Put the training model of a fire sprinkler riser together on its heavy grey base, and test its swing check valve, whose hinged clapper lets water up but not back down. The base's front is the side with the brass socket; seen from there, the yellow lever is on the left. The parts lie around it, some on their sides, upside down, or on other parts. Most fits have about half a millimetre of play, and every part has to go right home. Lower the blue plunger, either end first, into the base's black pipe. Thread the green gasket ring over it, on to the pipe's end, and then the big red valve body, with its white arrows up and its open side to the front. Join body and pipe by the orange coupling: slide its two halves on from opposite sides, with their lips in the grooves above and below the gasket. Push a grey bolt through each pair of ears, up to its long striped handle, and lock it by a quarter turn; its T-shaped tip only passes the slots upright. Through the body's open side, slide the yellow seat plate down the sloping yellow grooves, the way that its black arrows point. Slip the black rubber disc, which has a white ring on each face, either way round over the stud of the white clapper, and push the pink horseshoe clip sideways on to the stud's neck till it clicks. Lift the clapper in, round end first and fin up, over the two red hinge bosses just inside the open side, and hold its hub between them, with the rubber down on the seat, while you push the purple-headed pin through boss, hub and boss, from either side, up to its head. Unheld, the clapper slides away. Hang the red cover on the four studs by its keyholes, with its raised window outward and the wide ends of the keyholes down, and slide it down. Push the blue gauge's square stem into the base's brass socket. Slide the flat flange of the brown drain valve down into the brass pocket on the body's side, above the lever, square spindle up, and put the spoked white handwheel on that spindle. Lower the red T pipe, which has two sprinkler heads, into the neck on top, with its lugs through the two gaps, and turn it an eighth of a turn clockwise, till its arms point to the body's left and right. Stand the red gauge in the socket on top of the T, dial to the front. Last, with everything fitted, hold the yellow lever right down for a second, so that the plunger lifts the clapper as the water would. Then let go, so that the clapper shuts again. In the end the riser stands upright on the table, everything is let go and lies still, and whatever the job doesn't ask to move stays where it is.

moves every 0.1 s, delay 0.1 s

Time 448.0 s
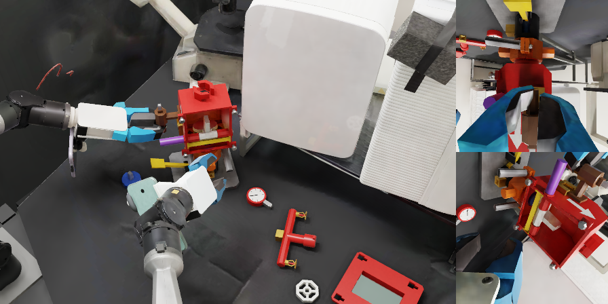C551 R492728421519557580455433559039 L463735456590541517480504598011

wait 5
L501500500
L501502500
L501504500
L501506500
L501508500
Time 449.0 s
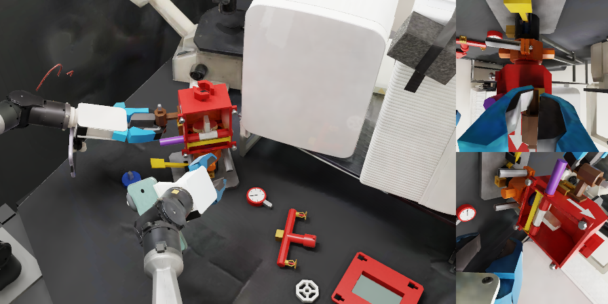C551 R492728421519557580455433559039 L463735456590541517480503598011

L501510500
L500512500
L500515500
L500514500
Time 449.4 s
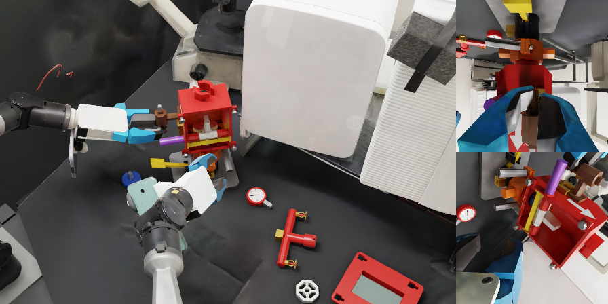C551 R492728421519557580455433559039 L464736456590539517480503598011

L500517500
L500520500
L500519500
L500500500500500500490
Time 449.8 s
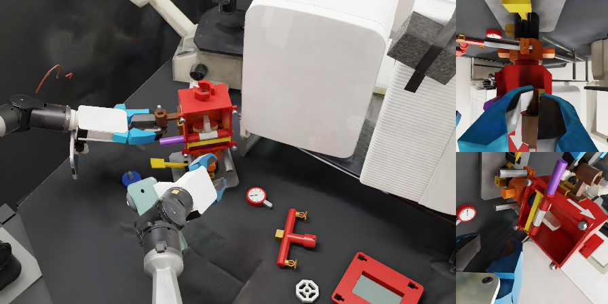C551 R492728421519557580455433559039 L464736456591538518480502598011

hold
L500502500
L500502500
L500502500
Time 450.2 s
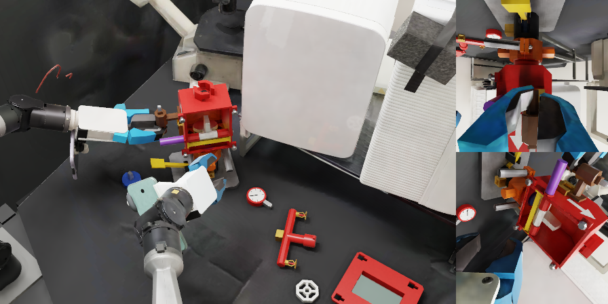C551 R492728421519557580455433559039 L464736456591538518480502598011

L499502500499500501490
L498501499499500503490
L498502499
L498504500
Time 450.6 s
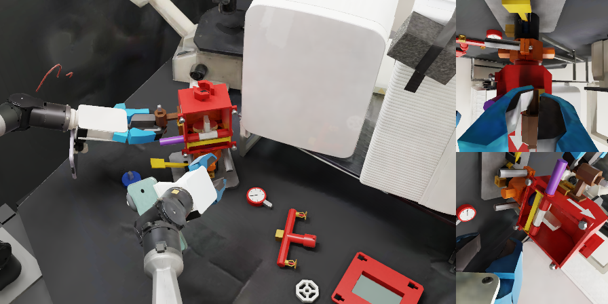C551 R492728421519557580455433559039 L464736456590540517480503598011

L499506500
L499507500
L499510500
L499512500
L499515500
